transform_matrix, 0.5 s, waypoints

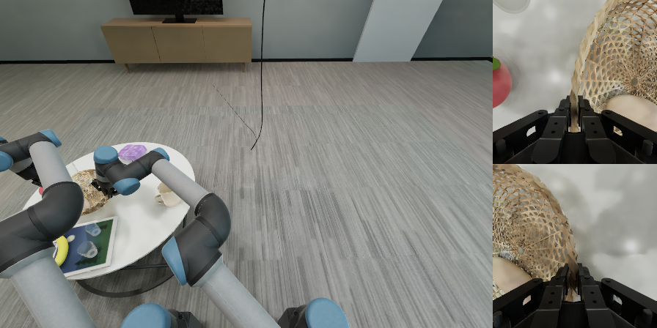R 503 590 87, 5 40 -91, -11 -91 -41, 9. L 535 838 89, -6 -31 -95, -14 -94 32, 7. Camera -90 -20 881, 70 -2 -72, -3 -100 0
right matrix: 0.992 -0.113 0.053 0.503 -0.125 -0.907 0.402 0.590 0.003 -0.405 -0.914 0.087; gripper: 0.009
left matrix: 0.988 -0.143 -0.058 0.535 -0.155 -0.937 -0.314 0.838 -0.009 0.319 -0.948 0.089; gripper: 0.007

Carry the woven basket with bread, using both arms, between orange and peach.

right matrix: 0.992 -0.116 0.057 0.535 -0.129 -0.908 0.399 0.557 0.005 -0.403 -0.915 0.097; gripper: 0.000
left matrix: 0.989 -0.141 -0.050 0.561 -0.150 -0.941 -0.302 0.817 -0.005 0.306 -0.952 0.096; gripper: 0.000
